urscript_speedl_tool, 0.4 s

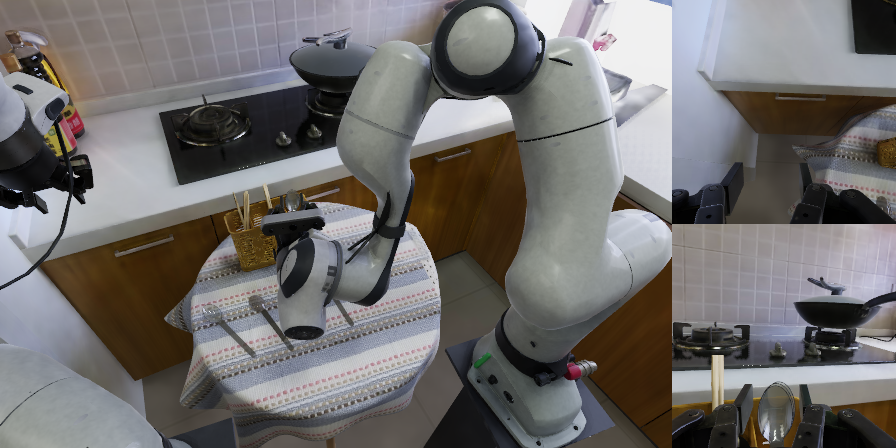R -104 616 655, -13 4 99, 99 -6 13, 43. L -446 426 450, -22 91 35, 88 3 47, 50. Camera 791, 0 73 68, 100 0 0

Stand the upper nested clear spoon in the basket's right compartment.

speedl(in_tool([0.082, 0.046, -0.088, 0.04, -0.20, 0.00]), a=5) # right
rq_move(132) # right
speedl(in_tool([0.000, 0.000, 0.000, 0.00, 0.00, 0.00]), a=5) # left
rq_move(109) # left
